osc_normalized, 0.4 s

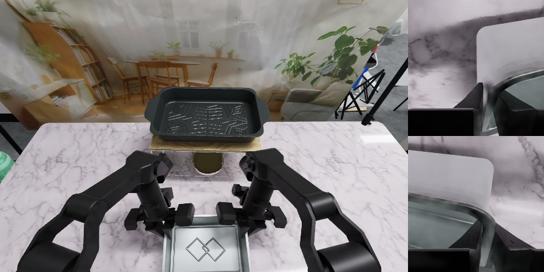R 229 -119 81, -39 21 -89, 5 -97 -25, 4. L 225 95 78, -38 -23 -90, -3 -97 26, 5. Camera 12 -13 721, 68 1 -73, 1 -100 -1

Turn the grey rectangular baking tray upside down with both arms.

[0.099, -0.004, 0.207, 0.004, -0.569, -0.008, 1.00, 0.107, 0.000, 0.209, 0.012, -0.566, 0.000, 1.00]
